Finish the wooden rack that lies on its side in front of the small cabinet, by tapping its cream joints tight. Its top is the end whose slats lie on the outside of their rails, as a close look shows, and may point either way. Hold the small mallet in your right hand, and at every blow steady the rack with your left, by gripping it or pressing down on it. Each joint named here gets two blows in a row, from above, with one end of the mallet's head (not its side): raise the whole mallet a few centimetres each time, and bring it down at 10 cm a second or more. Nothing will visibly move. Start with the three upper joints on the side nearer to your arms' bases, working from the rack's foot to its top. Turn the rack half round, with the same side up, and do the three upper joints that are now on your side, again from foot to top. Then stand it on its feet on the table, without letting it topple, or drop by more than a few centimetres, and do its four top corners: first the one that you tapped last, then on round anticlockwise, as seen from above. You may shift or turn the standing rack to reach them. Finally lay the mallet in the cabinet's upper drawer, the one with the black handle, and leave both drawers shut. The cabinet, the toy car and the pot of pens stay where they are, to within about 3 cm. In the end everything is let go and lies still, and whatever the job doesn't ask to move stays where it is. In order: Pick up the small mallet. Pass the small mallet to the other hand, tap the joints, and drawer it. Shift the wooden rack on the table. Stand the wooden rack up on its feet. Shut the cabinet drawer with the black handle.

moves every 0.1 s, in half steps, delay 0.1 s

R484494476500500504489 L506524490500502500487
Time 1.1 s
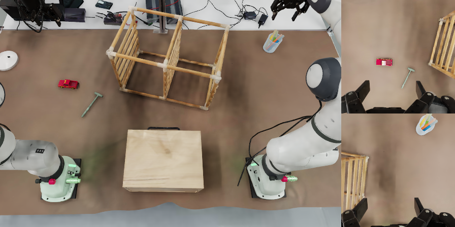C565 R628677450500600493600500496088e627626338 L365682441504600502600496496087e362621319

R466488455498498511489 L512550479500504500487
R451484434496496526483 L521572468500510500480
R441478419495494539491 L526582460502514501490
R443476413495492548485 L531582451503516502482
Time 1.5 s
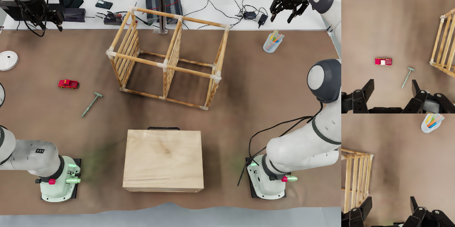C565 R623677447493599492600507497071e627625336 L367689440504600501600496495069e362621319

R450478412494492553493 L532578447503518502491
R452482416493492554488 L530574441503518502484
R452486420493492554493 L527572442505520503493
R449488426495492555486 L526574444505520503487
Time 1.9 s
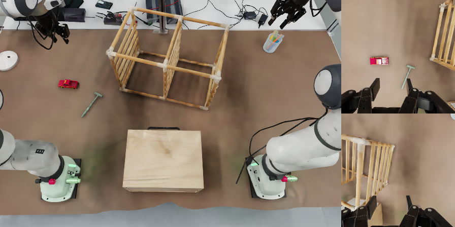C565 R614673437468594488595532500057e628622329 L371701434504600499599496488051e363620315

R447488429495492555492 L526574444505520503494
R446488431495492555487 L526574444505520503488
R445486432495492555493 L525574445505518503493
R446486433495492555492 L524574447505518503490
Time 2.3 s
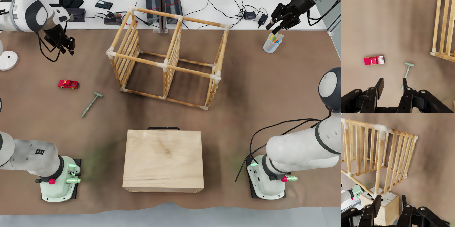C565 R606672429444581483582557502041e629621324 L376713428504600499598496480037e363619312

R445484435495492555500 L524574447505518503495
R444484437495492555500 L523574449505520503500
R443482439497492556500 L525574450505520503500
R442482440497494556500 L523574453505520503500
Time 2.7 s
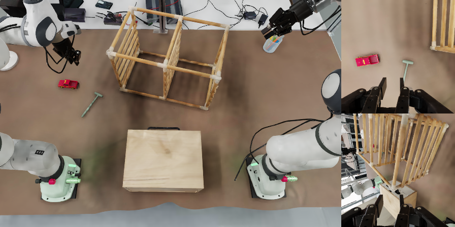C565 R598671421425563477564577503036e630621322 L380726422503600498596497472029e364619310

R442482440497494556500 L523574453505518503500
R441482442494494557500 L521574457505518503500
R441482442494494557500 L520576458504518505500
R438480444494496557500 L518578462504518505500
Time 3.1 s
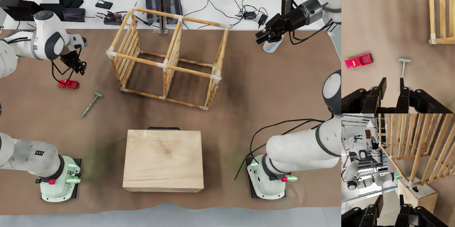C565 R589669414412539472540592502036e631620321 L383737416502600498594497466029e365619310

R437480446497496556500 L520582466504518505500
R430482449497496556500 L521586468503518502500
R423482450495494555500 L520588470503518502500
R414486454497496545500 L518588473503514502500
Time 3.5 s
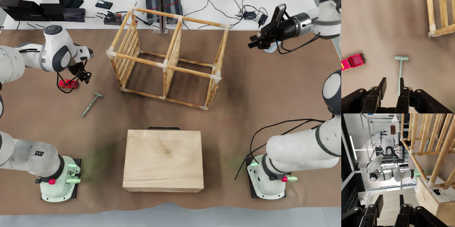C565 R580667408406512469513599500036e630620321 L386749411501600499591499459029e366619313

R411488459497496533500 L516588477503512502500
R436490471499498521500 L511562486503508502500
R462488482500500512500 L510558487502506501500
R486488492501504505500 L510552492
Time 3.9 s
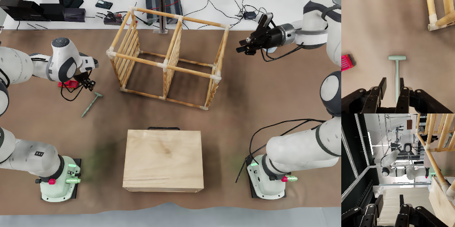C565 R568667402406496465497600497036e629620321 L388761407501600499589499455029e367621319

R497488498502504504500 L510552492
R498488499503504502500 L509538493
R499488497 L508534495
R499490497 L508530498
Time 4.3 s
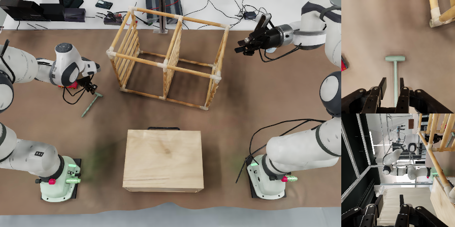C565 R567667402406495465496600497036e629620321 L389768406501600498589498454029e367622324

R499494497 L508528498
L506526497
L506524497
R496504502 L506522497
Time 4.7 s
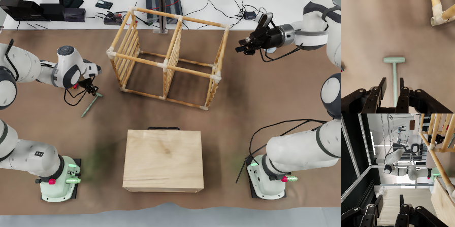C565 R567665401406495466495600498036e629620320 L389772406501600498588498453029e368623327

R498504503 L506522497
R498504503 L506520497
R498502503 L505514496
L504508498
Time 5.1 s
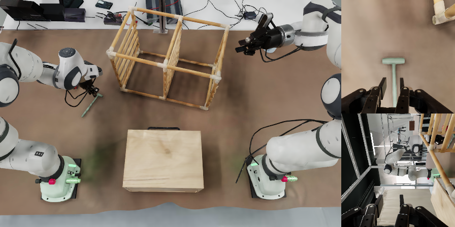C565 R567666401406495467495600498036e629620319 L389775406501600498588498453029e368624329

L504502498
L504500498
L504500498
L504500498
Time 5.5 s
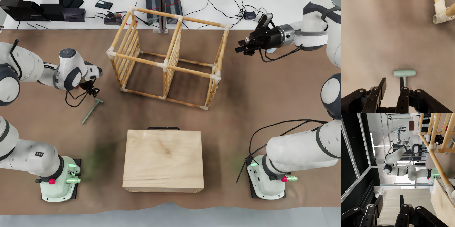C565 R567666401406495467495600498036e629620319 L389776406501600498588498453029e368625330

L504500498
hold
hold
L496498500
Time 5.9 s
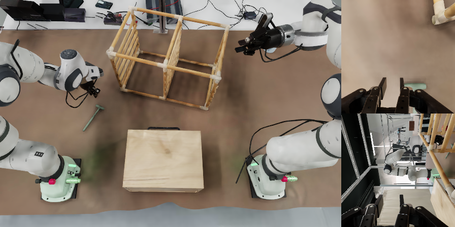C565 R567666401406495467495600498036e629620319 L390776406500600499589499454029e368625330

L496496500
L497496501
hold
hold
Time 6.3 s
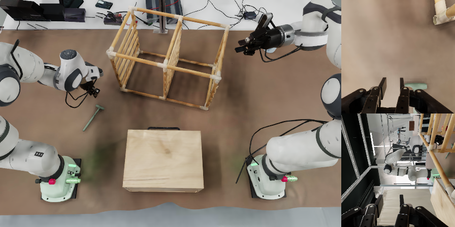C565 R567666401406495467495600498036e629620319 L390776406500600500589500454029e368624330

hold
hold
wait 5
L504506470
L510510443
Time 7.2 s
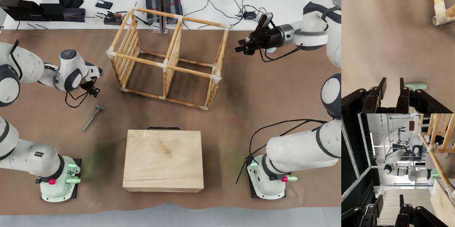C565 R567666401406495467495600499036e629620319 L390776406500600500589500454029e368624329

L516514421500498500500
L520514412
L520512407503494499500
L519512409503494499500
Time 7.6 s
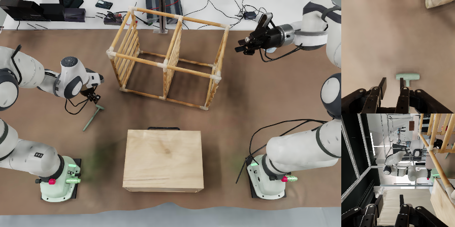C565 R567666402406495467495600498036e629620320 L392779395500600498589499454029e369623326

L516520430503494499500
L511528453
L508536479
L508540495
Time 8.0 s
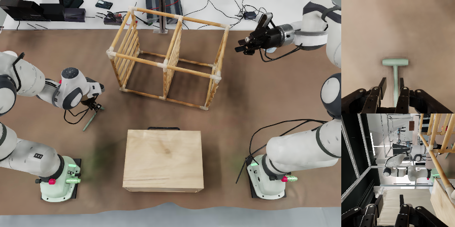C565 R567666402406495467495600498036e629620320 L393782384500600499590500455029e369622323

L508540502
L508540507
L508536507
L508532510
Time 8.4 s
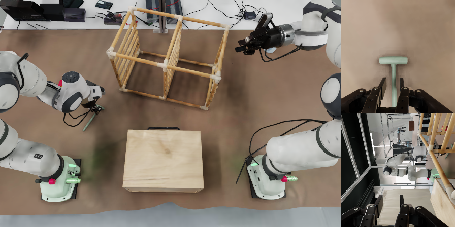C565 R567666402406495467495600498036e629620320 L393785382499600500590500456029e370623326

L509528512
L508528514
L510524515
L510520515
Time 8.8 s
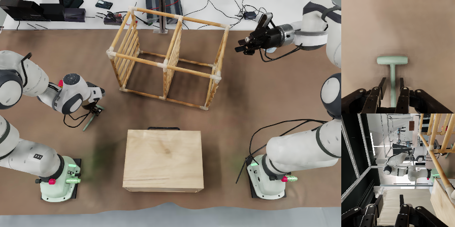C565 R567666402406495467495600498036e629620320 L393788382500600500590500456029e370624329

L510518515501498498470
L510514515501498498470
L507514516500498500473
L506512513500500500483
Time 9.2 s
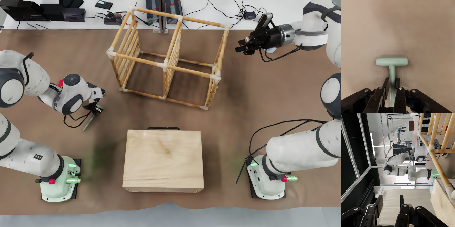C565 R567666402406495467495600498036e629620320 L393789382500600500590500456014e371625331

L506510510500500500488
L504510505498500499488
L502510501498500499488
L501510498
